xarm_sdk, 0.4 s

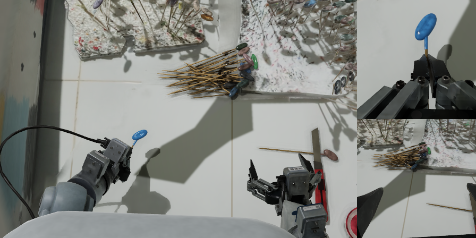R 300 -200 248, 80 14 -58, 17 -99 0, 101. L 338 125 77, 57 -30 -77, -46 -89 0, 3. Camera 98 -8 1205, 28 1 -96, 5 -100 0
right.set_servo_cartesian([300.4, -200.2, 248.3, 179.6, -54.7, 10.2])
right.set_gripper_position(850)
left.set_servo_cartesian([337.7, 124.5, 76.9, -179.9, -39.8, -27.8])
left.set_gripper_position(25)

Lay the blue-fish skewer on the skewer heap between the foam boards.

left.set_servo_cartesian([421.4, 32.0, 61.7, -186.0, -43.3, -23.3])
left.set_gripper_position(0)
